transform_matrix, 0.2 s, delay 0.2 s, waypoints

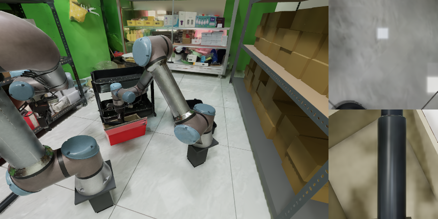R 483 73 133, 0 -1 -100, 91 -41 0, 28. L 360 476 321, 0 -1 -100, -100 0 0, 87. Camera -499 191 835, 76 -38 -53, -44 -90 0
right matrix: 0.410 0.912 -0.003 0.483 0.912 -0.410 -0.006 0.073 -0.006 0.000 -1.000 0.133; gripper: 0.028
left matrix: -0.001 -1.000 -0.001 0.360 -1.000 0.001 -0.006 0.476 0.006 0.001 -1.000 0.321; gripper: 0.087

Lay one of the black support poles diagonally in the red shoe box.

right matrix: 0.407 0.913 -0.004 0.482 0.913 -0.407 -0.005 0.073 -0.006 -0.002 -1.000 0.098; gripper: 0.000
left matrix: 0.002 -1.000 0.001 0.360 -1.000 -0.002 -0.004 0.476 0.004 -0.001 -1.000 0.321; gripper: 0.088
